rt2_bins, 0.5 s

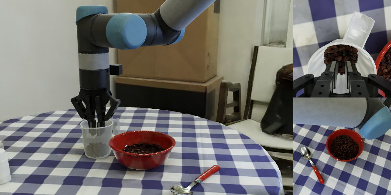R 704 -183 74, -1 0 -100, -99 -11 1, 13. Camera 272 524 351, 37 -90 -23, -92 -38 0

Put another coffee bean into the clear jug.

0 89 135 168 128 128 191 217
